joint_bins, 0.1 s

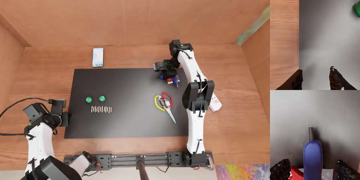R joints 5 148 136 -80 -13 -91, 491 -177 51, -2 22 -97, 100 9 0, 52. L joints 41 78 42 -37 15 38, 238 388 88, 40 -1 -91, -1 -100 0, 30. Camera 80 33 853, 36 -2 -93, -3 -100 1

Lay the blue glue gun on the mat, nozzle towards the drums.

128 130 127 129 128 128 137 128 128 128 128 128 128 78
